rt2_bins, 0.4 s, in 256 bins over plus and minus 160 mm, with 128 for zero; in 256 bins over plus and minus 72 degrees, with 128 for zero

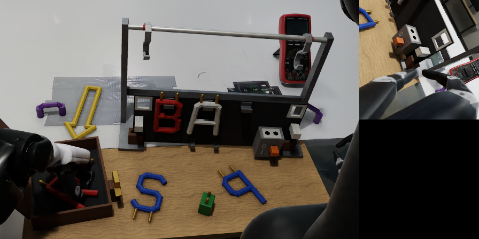R 394 -240 116, 76 54 -36, 60 -38 70, 7, tips -6 95 166, -6 130 175, -16 96 119, -34 97 119, -51 98 109. L 397 239 11, -26 -20 -94, 93 -32 -19, 11, tips -13 99 168, -14 139 175, 1 103 122, 22 107 121, 38 110 118. Camera -115 202 719, 70 -17 -70, -14 -98 10

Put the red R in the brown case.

0 134 157 126 88 116 134 180 128 124 129 128 133 130 128 128 128 128 128 128 128 128 128 129 129 132 129 128 128 178 128 125 129 128 132 129 128 128 128 128 128 128 128 128 128
